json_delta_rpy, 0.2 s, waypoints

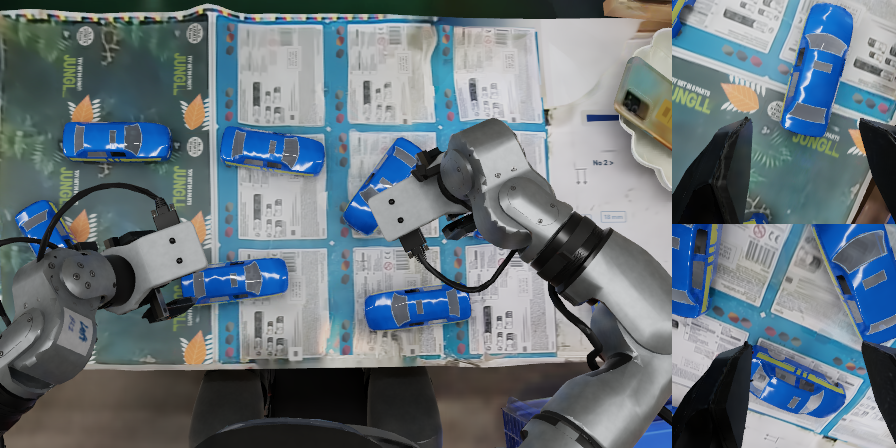R 274 -133 102, -7 7 -100, 90 44 -4, 60. L 195 146 102, 14 -43 -89, -92 -38 4, 60. Camera 150 3 865, 13 -3 -99, 1 -100 3

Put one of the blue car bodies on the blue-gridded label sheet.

{"right": {"position": {"x": 16.1, "y": 10.9, "z": -0.7}, "rotation": {"roll": -3.5, "pitch": -3.6, "yaw": 7.7}}, "left": {"position": {"x": -1.0, "y": -10.4, "z": -6.8}, "rotation": {"roll": 2.1, "pitch": 0.0, "yaw": -3.7}}}
